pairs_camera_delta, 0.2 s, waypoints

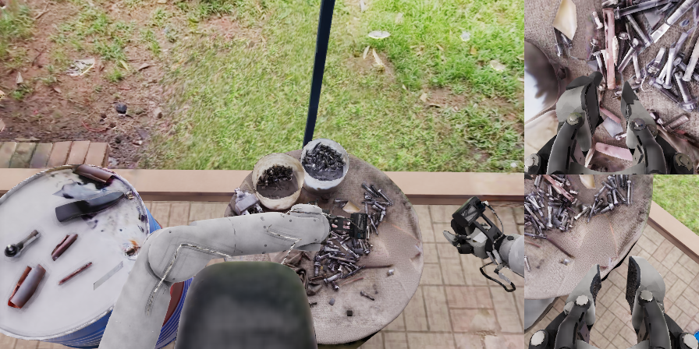R 474 141 984, -43 -16 89, 78 -57 28, 27. L 192 153 1129, 38 11 92, -8 99 -9, 18. Camera 1136, -1 -46 -89

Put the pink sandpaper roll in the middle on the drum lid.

R: grip=+1 | L: position x=+0 y=+2 z=+19 rotation rx=+0.0 ry=-0.4 rz=-0.7 grip=+1
